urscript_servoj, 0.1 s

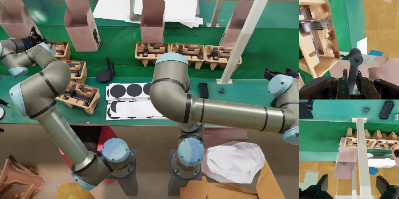R joints -9 -109 107 -73 -33 -108, 305 -535 430, 85 2 -53, -2 100 0, 87. L joints 132 -47 71 -146 -140 137, 660 663 246, 77 -34 -54, 52 -16 84, 18. Camera -337 -1 1218, 52 2 -85, 2 -100 -1
servoj([-0.1571, -1.8964, 1.8618, -1.2767, -0.5796, -1.8771]) # right
rq_move(2) # right
servoj([2.2990, -0.8290, 1.2330, -2.5447, -2.4501, 2.3956]) # left
rq_move(203) # left

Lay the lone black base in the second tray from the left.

rq_move(0) # right
servoj([2.2768, -0.7356, 1.0847, -2.4358, -2.4805, 2.2724]) # left
rq_move(255) # left
